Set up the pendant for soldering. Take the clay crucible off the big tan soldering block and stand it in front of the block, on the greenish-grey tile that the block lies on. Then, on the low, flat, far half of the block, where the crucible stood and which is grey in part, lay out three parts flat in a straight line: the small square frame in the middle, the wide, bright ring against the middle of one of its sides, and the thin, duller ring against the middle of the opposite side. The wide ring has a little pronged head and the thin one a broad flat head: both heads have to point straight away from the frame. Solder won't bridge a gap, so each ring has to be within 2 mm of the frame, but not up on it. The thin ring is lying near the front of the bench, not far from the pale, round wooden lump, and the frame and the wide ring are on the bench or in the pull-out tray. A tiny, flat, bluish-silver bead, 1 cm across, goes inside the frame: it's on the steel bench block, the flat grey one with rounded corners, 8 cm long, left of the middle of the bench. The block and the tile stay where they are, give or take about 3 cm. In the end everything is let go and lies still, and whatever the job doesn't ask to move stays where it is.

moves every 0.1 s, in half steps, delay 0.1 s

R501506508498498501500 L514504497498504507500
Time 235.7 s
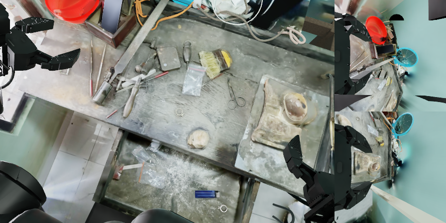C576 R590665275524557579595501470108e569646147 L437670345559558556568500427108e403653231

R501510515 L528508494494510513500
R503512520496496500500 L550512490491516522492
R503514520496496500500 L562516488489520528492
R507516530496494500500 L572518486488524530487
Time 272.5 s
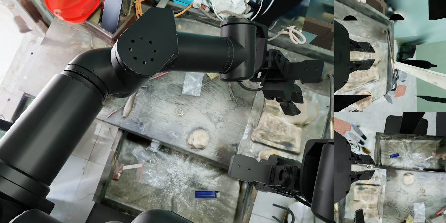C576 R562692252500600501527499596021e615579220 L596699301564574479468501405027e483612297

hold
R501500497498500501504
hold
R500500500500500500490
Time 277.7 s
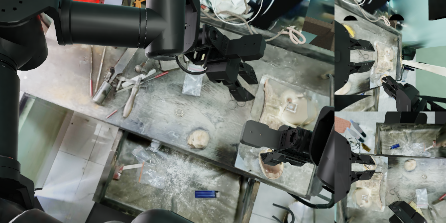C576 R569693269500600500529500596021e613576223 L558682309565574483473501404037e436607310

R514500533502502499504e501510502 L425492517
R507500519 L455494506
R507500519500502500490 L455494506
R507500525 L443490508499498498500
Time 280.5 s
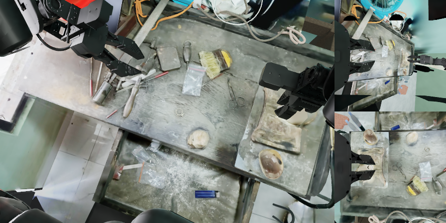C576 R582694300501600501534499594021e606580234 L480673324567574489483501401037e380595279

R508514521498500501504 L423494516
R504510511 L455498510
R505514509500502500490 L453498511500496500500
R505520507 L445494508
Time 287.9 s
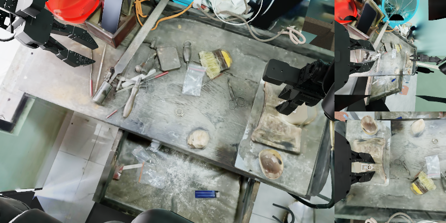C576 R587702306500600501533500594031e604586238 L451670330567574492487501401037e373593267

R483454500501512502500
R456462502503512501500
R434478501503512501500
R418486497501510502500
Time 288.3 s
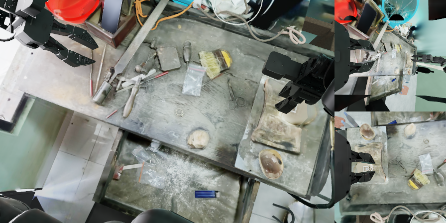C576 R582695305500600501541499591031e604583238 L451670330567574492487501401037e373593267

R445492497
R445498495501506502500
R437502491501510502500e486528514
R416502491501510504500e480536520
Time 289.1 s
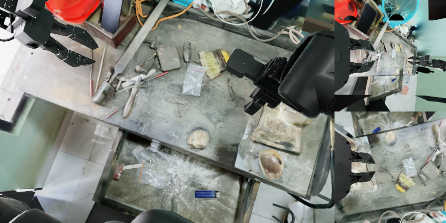C576 R559694303498600503553498585031e597589244 L451670330567574492487501401037e373593267

R443502496501508502500
R442502494499506503500
R436502494501512502500
R416502491500512504500
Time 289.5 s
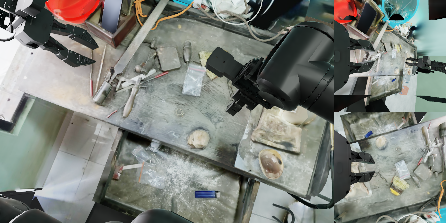C576 R547694303498600504559497580031e591594248 L451670330567574492487501401037e373593267

R442502492500508504500e471502519
R444502493499508503505e471492519
R446500499501512497505
R423500494501512502500
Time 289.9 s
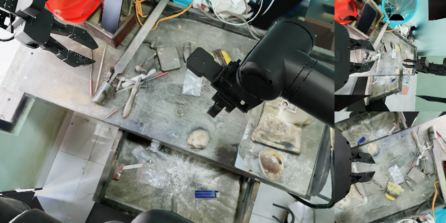C576 R535694301497600505566498576033e585597251 L451670330567574492487501401037e373593267

R446502492499506503500
R449508494499504503500e470496516
R438512495501506502500e461498517
R436514494500506500500
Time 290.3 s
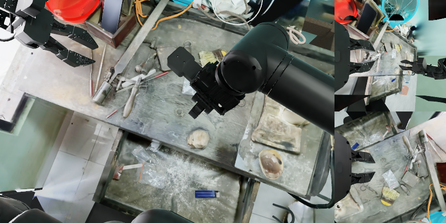C576 R522695300496600505570499572035e578599254 L451670330567574492487501401037e373593267

R451512495
R469524492
R482532496
R487534494
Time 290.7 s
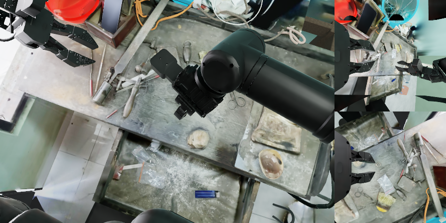C576 R514698300496600506571499570035e572601257 L451670330567574492487501401037e373593267

R487526494
R489520493
R490518495
R492518495
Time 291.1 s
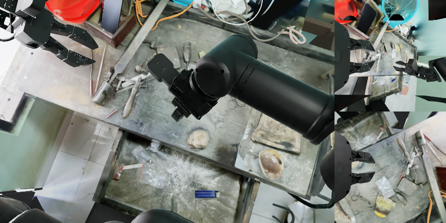C576 R512702300496600505572499570035e570604257 L451670330567574492487501401037e373593267

R492516496
R492516496
R492514496
R494508496
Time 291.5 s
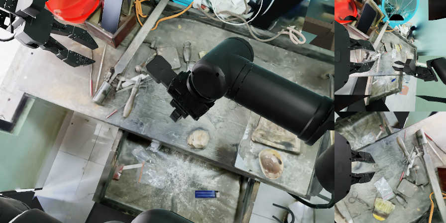C576 R512705300496600505572499570035e568605257 L451670330567574492487501401037e373593267

R496504495
R497502497
R497502497
R497502497
R497502497
R497502497
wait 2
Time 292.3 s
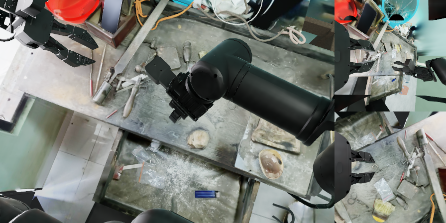C576 R511706299496600505571499570035e568606257 L451670330567574492487501401037e373593267

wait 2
R499506498500498500500
R499510498500494500500
R499514496499492498500
R498514494499490498500e494540489
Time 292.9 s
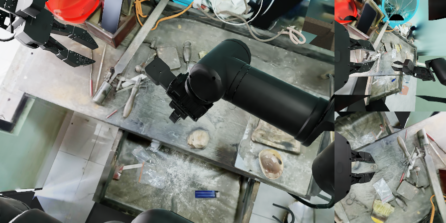C576 R511707300496600506569499572035e568607256 L451670330567574492487501401037e373593267

R489514493496492501500
R492512496498492501500
R493508498
R494504496
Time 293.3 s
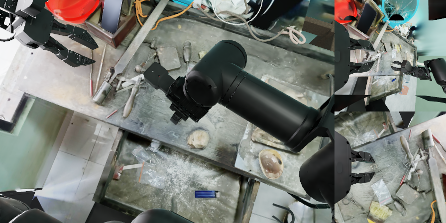C576 R511710299496600505565498576035e567613254 L451670330567574492487501401037e373593267

R495504498
R497504499
R497504499
R500500500
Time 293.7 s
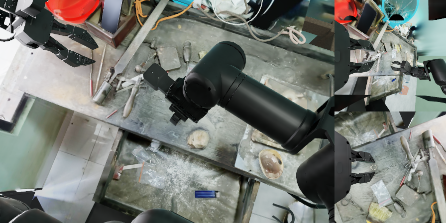C576 R511710299496600505565499576035e566615254 L451670330567574492487501401037e373593267

hold
hold
hold
R500500500500500500491
R500498500500500500491
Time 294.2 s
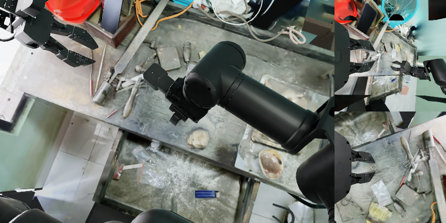C576 R511710299496600505565499576035e566615254 L451670330567574492487501401037e373593267

R500498500500500500480
R503498501500500500484e502486506
R503500501500500500489e502486506
R504500500501500497493
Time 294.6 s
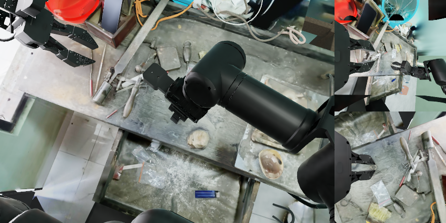C576 R510710299495600505565499576021e566614254 L451670330567574492487501401037e373593267

R504500500501500497493
R501500497500500500493
hold
hold
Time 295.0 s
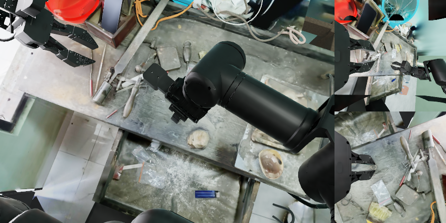C576 R511710299496600506565498576021e567614254 L451670330567574492487501401037e373593267

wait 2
R500480500500498500490
R500458500
R518430508499492498490
R538416509499486498504e535420515
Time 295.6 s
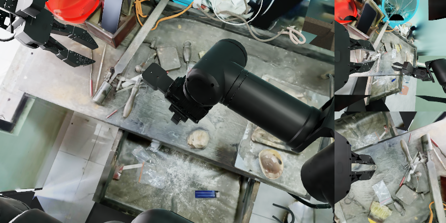C576 R511705298496600504564500577021e568611254 L451670330567574492487501401037e373593267

R558436513503488497500e551418506
R578464514505490496490
R579484507500492496490
R575490506501492497490
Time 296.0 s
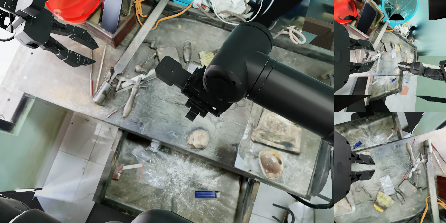C576 R522696298496600503557500582021e577600255 L451670330567574492487501401037e373593267

R574494504501492497504e547456483
R576498504501492497500e545454483
R579496507500492496490
R581498504501492497490
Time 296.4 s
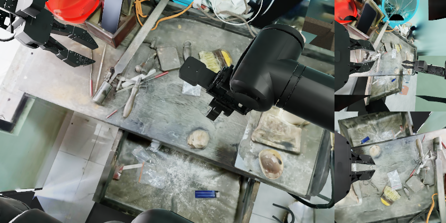C576 R536695299497600502552500585021e586593251 L451670330567574492487501401037e373593267

R574498504501494497490
R575498502499494498504
R576498504499492498500
R578498503501492497490
